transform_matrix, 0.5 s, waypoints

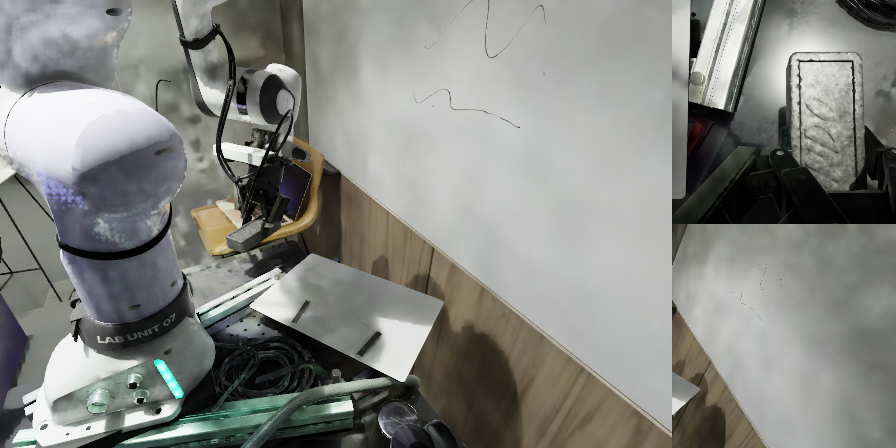R 210 268 101, -36 -23 -90, -52 85 -1, 50. Camera 76 -414 499, 39 78 -49, 90 -44 0
matrix: -0.773 -0.525 -0.358 0.210 -0.471 0.851 -0.231 0.268 0.426 -0.010 -0.905 0.101; gripper: 0.050

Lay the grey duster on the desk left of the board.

matrix: -0.783 -0.499 -0.371 0.185 -0.451 0.867 -0.213 0.295 0.427 0.000 -0.904 0.052; gripper: 0.010
